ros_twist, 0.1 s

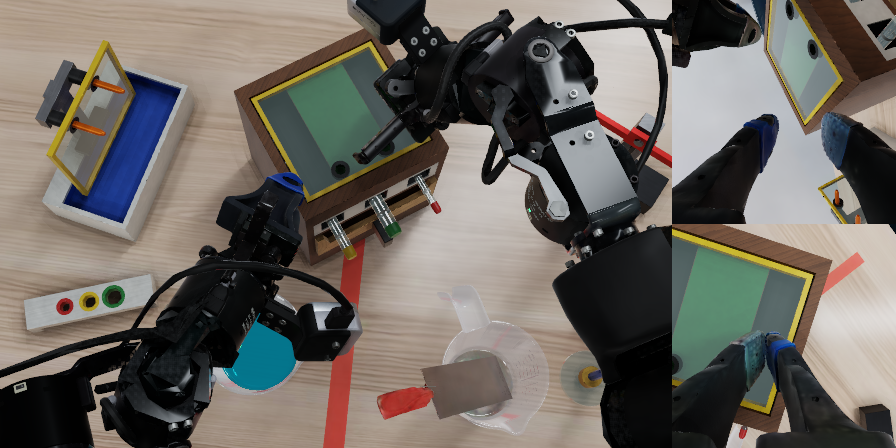R 447 -12 185, 33 45 -83, 81 -59 0, 0. L 333 55 202, 87 -25 -42, -36 27 -89, 28. Camera 132 -12 818, 28 4 -96, 13 -99 0

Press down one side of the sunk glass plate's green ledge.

right_twist: {linear: {x: 0.004, y: -0.009, z: 0.001}, angular: {x: -0.05, y: -0.02, z: 0.01}}
right_gripper: {position: 0.000}
left_twist: {linear: {x: -0.010, y: -0.028, z: 0.003}, angular: {x: 0.15, y: -0.09, z: -0.19}}
left_gripper: {position: 0.028}
